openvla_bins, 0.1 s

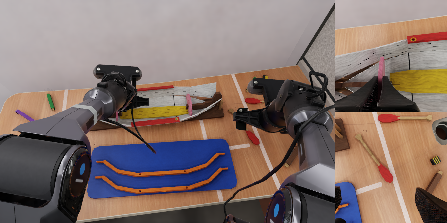R 247 39 612, 11 26 96, 98 12 -14, 97. L -150 -23 695, -22 9 97, 98 2 22, 4. Camera 646, 0 -56 -83

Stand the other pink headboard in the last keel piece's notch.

128 128 128 128 128 128 251 129 129 130 128 127 129 0
